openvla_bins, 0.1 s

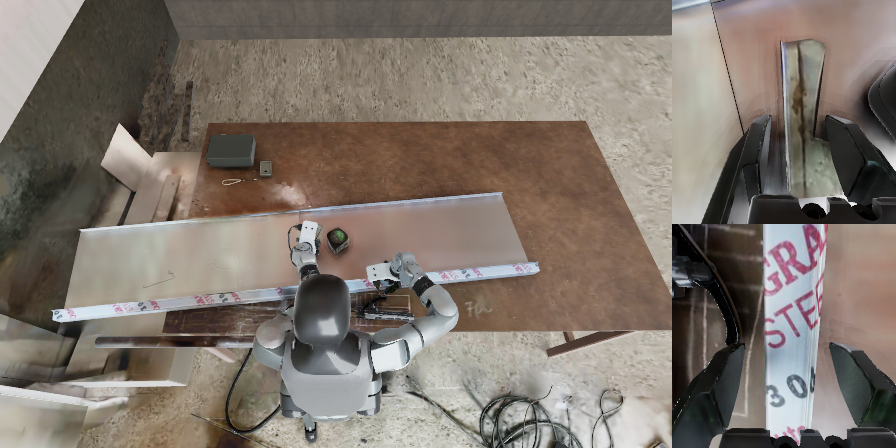R 162 196 1182, -25 50 83, -11 -86 49, 60. L -86 59 1283, 14 -23 96, 98 18 -10, 39. Camera 1160, 1 -49 -87

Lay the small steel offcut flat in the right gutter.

128 128 128 128 128 128 187 119 125 120 126 128 128 118
